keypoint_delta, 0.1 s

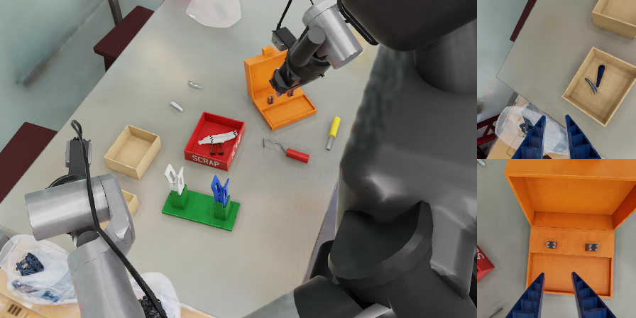R 115 849 790, -24 92 32, 85 3 53, 29. L -319 787 434, -37 80 47, 93 33 17, 20. Camera 937, 0 82 57, 100 0 0

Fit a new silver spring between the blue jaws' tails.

R509502520511503504505501496 L500500500505502501496499500
